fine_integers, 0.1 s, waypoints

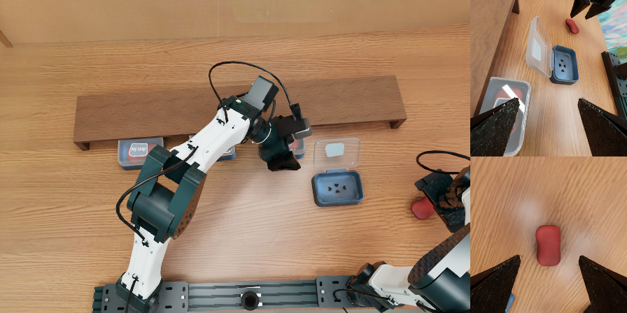R 196 -462 61, 10 -19 -98, -89 -45 0, 82. L 328 -113 97, -20 -70 -68, -95 -4 32, 82. Camera 20 36 903, 35 -1 -94, -3 -100 -1
19601,-46238,6113,25641,-15835,2816,8249,32835,-11296,9671,18101,-15129,4158,8169

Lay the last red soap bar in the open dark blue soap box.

19598,-46648,1985,25854,-15731,2425,8259,32779,-11227,9648,18084,-15218,4212,8114
